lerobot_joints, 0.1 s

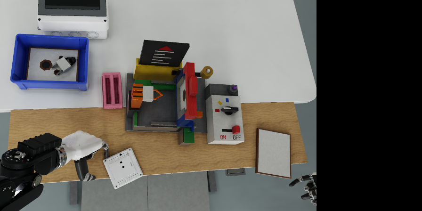R joints 27 -65 -13 71 -6 33 -5, 129 -346 19, 19 98 -5, 49 -14 -86, 60, tips -115 104 153, -126 181 162, -106 114 121, -122 112 104, -143 110 95. L joints -37 50 6 -87 90 6 -9, 214 230 20, -53 -55 -64, 83 -47 -29, 59, tips 47 100 186, 50 191 196, 52 125 145, 71 129 131, 93 133 126. Camera 153 203 774, 29 -17 -94, -4 -98 17
{"right_j1.pos": 27.4, "right_j2.pos": -64.6, "right_j3.pos": -13.2, "right_j4.pos": 71.0, "right_j5.pos": -6.2, "right_j6.pos": 32.7, "right_j7.pos": -5.1, "right_grip.pos": 66, "right_thumb_x.pos": -115.3, "right_thumb_y.pos": 103.6, "right_thumb_z.pos": 152.6, "right_index_x.pos": -125.9, "right_index_y.pos": 181.5, "right_index_z.pos": 162.5, "right_middle_x.pos": -106.3, "right_middle_y.pos": 114.1, "right_middle_z.pos": 121.0, "right_ring_x.pos": -122.1, "right_ring_y.pos": 112.1, "right_ring_z.pos": 104.3, "right_little_x.pos": -143.5, "right_little_y.pos": 110.1, "right_little_z.pos": 95.4, "left_j1.pos": -36.8, "left_j2.pos": 50.2, "left_j3.pos": 6.3, "left_j4.pos": -86.9, "left_j5.pos": 89.7, "left_j6.pos": 5.7, "left_j7.pos": -9.2, "left_grip.pos": 61, "left_thumb_x.pos": 47.0, "left_thumb_y.pos": 99.9, "left_thumb_z.pos": 186.3, "left_index_x.pos": 49.6, "left_index_y.pos": 190.9, "left_index_z.pos": 196.1, "left_middle_x.pos": 52.3, "left_middle_y.pos": 124.7, "left_middle_z.pos": 144.6, "left_ring_x.pos": 70.6, "left_ring_y.pos": 129.5, "left_ring_z.pos": 131.2, "left_little_x.pos": 92.7, "left_little_y.pos": 133.2, "left_little_z.pos": 125.8}

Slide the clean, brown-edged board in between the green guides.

{"right_j1.pos": 25.2, "right_j2.pos": -61.6, "right_j3.pos": -13.4, "right_j4.pos": 67.4, "right_j5.pos": 3.8, "right_j6.pos": 35.3, "right_j7.pos": -8.5, "right_grip.pos": 70, "right_thumb_x.pos": -115.3, "right_thumb_y.pos": 103.6, "right_thumb_z.pos": 152.6, "right_index_x.pos": -125.9, "right_index_y.pos": 181.3, "right_index_z.pos": 162.5, "right_middle_x.pos": -106.3, "right_middle_y.pos": 114.1, "right_middle_z.pos": 121.0, "right_ring_x.pos": -122.0, "right_ring_y.pos": 112.1, "right_ring_z.pos": 104.2, "right_little_x.pos": -143.4, "right_little_y.pos": 110.1, "right_little_z.pos": 95.4, "left_j1.pos": -36.8, "left_j2.pos": 50.2, "left_j3.pos": 6.3, "left_j4.pos": -86.9, "left_j5.pos": 89.7, "left_j6.pos": 5.7, "left_j7.pos": -9.2, "left_grip.pos": 67, "left_thumb_x.pos": 47.1, "left_thumb_y.pos": 100.6, "left_thumb_z.pos": 186.4, "left_index_x.pos": 49.8, "left_index_y.pos": 190.1, "left_index_z.pos": 196.3, "left_middle_x.pos": 52.3, "left_middle_y.pos": 124.7, "left_middle_z.pos": 144.6, "left_ring_x.pos": 70.6, "left_ring_y.pos": 129.5, "left_ring_z.pos": 131.2, "left_little_x.pos": 92.7, "left_little_y.pos": 133.2, "left_little_z.pos": 125.8}
